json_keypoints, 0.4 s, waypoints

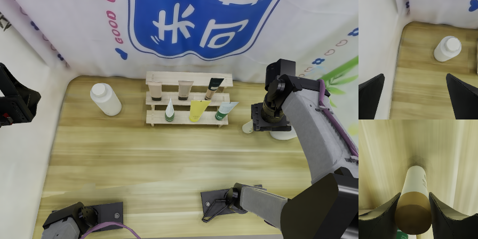R 234 -331 90, -4 -37 -93, -99 16 -2, 38. L 275 271 315, 83 -1 -55, -1 -100 1, 87. Camera 85 -20 663, 31 -9 -95, -11 -99 6
{"right": {"points": [239.3, -287.4, 201.4, 262.6, -335.8, 90.3, 205.6, -326.7, 89.4]}, "left": {"points": [175.1, 272.9, 381.7, 274.8, 218.0, 316.0, 275.4, 324.9, 314.6]}}

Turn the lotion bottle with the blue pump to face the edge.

{"right": {"points": [239.7, -287.3, 189.3, 249.4, -339.7, 79.7, 208.5, -328.6, 79.0]}, "left": {"points": [175.1, 272.9, 381.8, 274.8, 217.9, 316.2, 275.5, 324.9, 314.9]}}
